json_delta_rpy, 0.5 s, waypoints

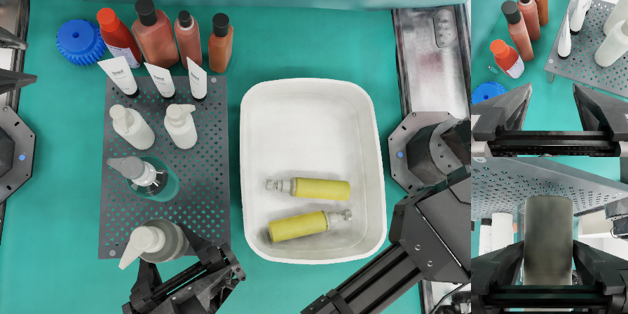R -164 66 210, 69 42 -59, -51 86 2, 51. L 80 261 278, 26 -68 -68, -93 -36 0, 46. Camera -127 -8 691, 18 -5 -98, 0 -100 5

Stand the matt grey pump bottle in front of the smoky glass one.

{"right": {"position": {"x": 11.8, "y": 10.5, "z": -5.2}, "rotation": {"roll": 0.9, "pitch": -3.7, "yaw": 0.2}, "grip": 0.16}, "left": {"position": {"x": 0.2, "y": 0.1, "z": 0.2}, "rotation": {"roll": 0.0, "pitch": -0.1, "yaw": 0.0}}}
